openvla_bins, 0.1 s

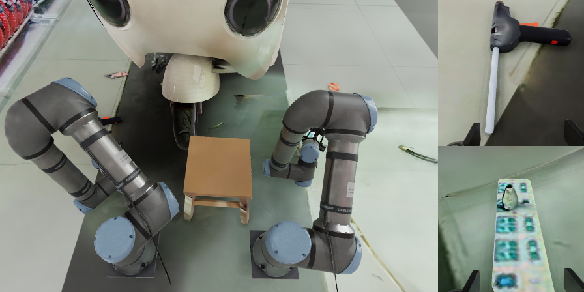R 487 -33 1293, 37 -21 91, 87 43 -25, 87. L -557 10 1228, -35 -14 93, 88 -38 27, 88. Camera 1100, 2 -54 -84

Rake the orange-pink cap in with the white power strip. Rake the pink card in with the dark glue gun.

129 128 131 128 128 128 254 125 127 134 128 128 128 139
